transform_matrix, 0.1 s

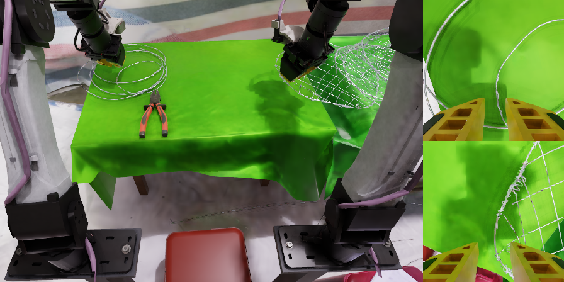R 380 -220 89, 15 9 -98, 55 -84 1, 29. L 500 258 44, 35 -6 -94, -17 -99 0, 19. Camera -136 12 473, 63 -4 -78, -3 -100 3
right matrix: 0.823 0.547 0.152 0.380 0.540 -0.837 0.087 -0.220 0.175 0.010 -0.985 0.089; gripper: 0.029
left matrix: 0.922 -0.169 0.348 0.500 -0.157 -0.986 -0.061 0.258 0.354 0.002 -0.935 0.044; gripper: 0.019

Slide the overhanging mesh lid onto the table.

right matrix: 0.824 0.551 0.135 0.376 0.543 -0.835 0.093 -0.219 0.164 -0.003 -0.986 0.088; gripper: 0.030
left matrix: 0.920 -0.175 0.349 0.498 -0.163 -0.984 -0.064 0.256 0.355 0.002 -0.935 0.046; gripper: 0.020
